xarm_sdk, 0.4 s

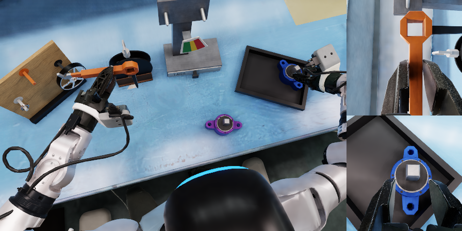R 309 -404 66, 65 17 -74, 26 -97 0, 37. L 334 117 252, 82 -57 -8, -11 -1 -99, 14. Camera 80 40 720, 27 -6 -96, -23 -97 0
right.set_servo_cartesian([309.1, -404.0, 65.9, 180.0, -42.5, 14.8])
right.set_gripper_position(382)
left.set_servo_cartesian([334.4, 117.2, 251.6, -94.6, -4.1, -124.4])
left.set_gripper_position(144)

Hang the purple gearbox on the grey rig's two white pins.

right.set_servo_cartesian([320.3, -367.7, 102.8, 177.6, -39.3, 31.6])
right.set_gripper_position(459)
left.set_servo_cartesian([334.4, 117.3, 251.8, -94.6, -4.0, -124.4])
left.set_gripper_position(0)
